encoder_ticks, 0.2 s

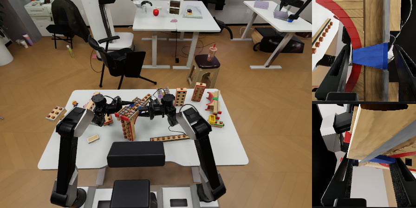R joints 26 132 -68 -58 70 86, 370 20 164, -7 100 -2, -2 -2 -100, 43. L joints -14 134 -65 -70 -72 -104, 411 52 157, 9 -100 -2, 24 0 97, 55. Camera -86 -54 804, 62 -4 -78, -4 -100 1
2344,3547,1272,1387,2844,3030,43,1891,3576,1310,1251,1223,862,55

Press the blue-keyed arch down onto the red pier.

2345,3547,1273,1386,2841,3028,0,1900,3571,1319,1251,1214,862,54
